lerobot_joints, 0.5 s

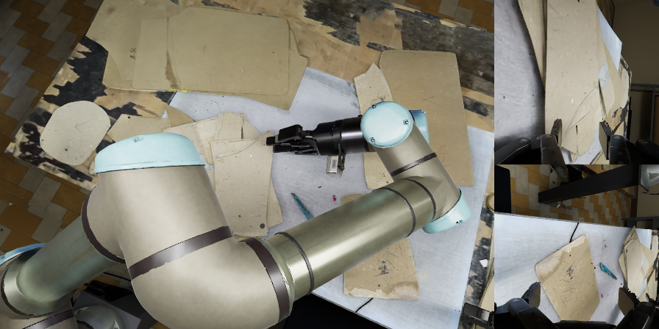R joints 38 -85 117 -83 -62 -60, 386 -377 135, 3 74 -67, 3 67 74, 87. L joints 47 -37 56 -55 -66 -73, 581 96 72, -26 81 -52, -15 50 85, 44. Camera 326 61 767, 25 11 -96, 40 -92 0
{"right_j1.pos": 37.9, "right_j2.pos": -85.2, "right_j3.pos": 117.4, "right_j4.pos": -82.9, "right_j5.pos": -61.7, "right_j6.pos": -59.7, "right_grip.pos": 99, "left_j1.pos": 46.6, "left_j2.pos": -37.1, "left_j3.pos": 56.3, "left_j4.pos": -54.9, "left_j5.pos": -65.5, "left_j6.pos": -72.7, "left_grip.pos": 50}

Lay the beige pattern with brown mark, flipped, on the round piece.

{"right_j1.pos": 37.9, "right_j2.pos": -85.2, "right_j3.pos": 117.4, "right_j4.pos": -82.9, "right_j5.pos": -61.7, "right_j6.pos": -59.7, "right_grip.pos": 100, "left_j1.pos": 46.0, "left_j2.pos": -32.0, "left_j3.pos": 49.9, "left_j4.pos": -51.1, "left_j5.pos": -66.3, "left_j6.pos": -74.6, "left_grip.pos": 50}
